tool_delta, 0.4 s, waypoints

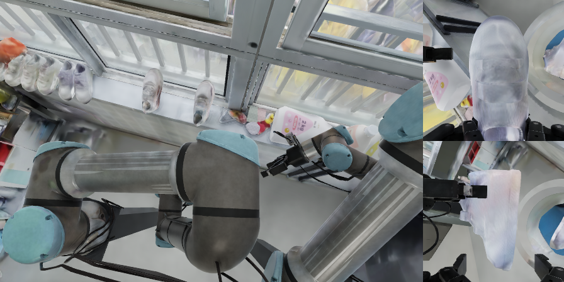R 211 926 140, -74 60 -30, 43 77 47, 88. L 84 936 184, 47 76 45, -74 62 -26, 52. Camera 1097, 0 96 27, 100 0 0

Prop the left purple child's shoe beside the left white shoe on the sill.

R500499501 L374516496494491449460
